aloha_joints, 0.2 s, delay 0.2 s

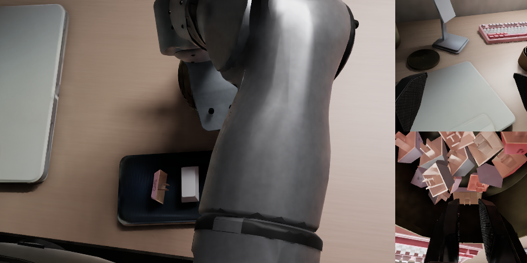R joints -104 -21 127 19 -21 -15 28, 324 -33 27, 31 4 -95, -25 97 -4, 17. L joints 15 18 73 -38 -20 46 -82, 169 279 190, 90 -36 -26, -36 -93 3, 82. Camera 20 -212 708, 28 27 -92, 17 -96 -23
[0.258, 0.319, 1.274, -0.670, -0.354, 0.800, -1.436, 1.00, -1.819, -0.372, 2.221, 0.339, -0.364, -0.268, 0.491, 0.20]

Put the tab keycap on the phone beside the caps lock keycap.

[0.258, 0.319, 1.274, -0.670, -0.354, 0.800, -1.436, 1.00, -1.806, -0.357, 2.224, 0.370, -0.367, -0.278, 0.480, 0.18]
